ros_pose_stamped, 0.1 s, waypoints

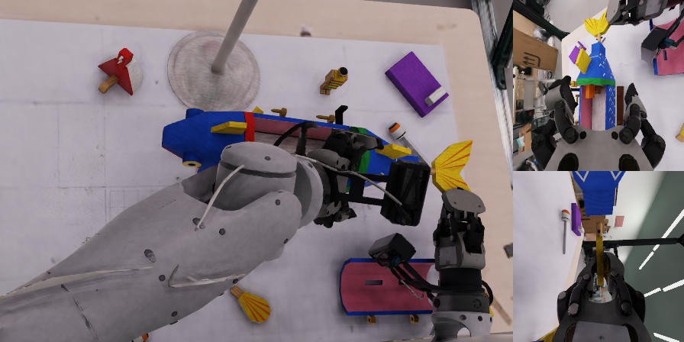R 322 -333 97, 99 -13 0, 0 0 100, 11. L 334 -145 158, 27 -76 -59, -87 8 -49, 89. Camera 147 199 852, 26 -28 -92, -8 -96 27
right_pose: {position: {x: 0.3221, y: -0.3330, z: 0.0970}, orientation: {x: 0.531, y: 0.466, z: 0.470, w: 0.530}}
right_gripper: {position: 0.0110}
left_pose: {position: {x: 0.3343, y: -0.1455, z: 0.1577}, orientation: {x: 0.524, y: -0.723, z: 0.432, w: 0.128}}
left_gripper: {position: 0.0889}

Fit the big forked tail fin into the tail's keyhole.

right_pose: {position: {x: 0.3236, y: -0.3282, z: 0.0972}, orientation: {x: 0.532, y: 0.464, z: 0.471, w: 0.529}}
right_gripper: {position: 0.0000}
left_pose: {position: {x: 0.3347, y: -0.1449, z: 0.1575}, orientation: {x: 0.524, y: -0.723, z: 0.431, w: 0.128}}
left_gripper: {position: 0.0894}
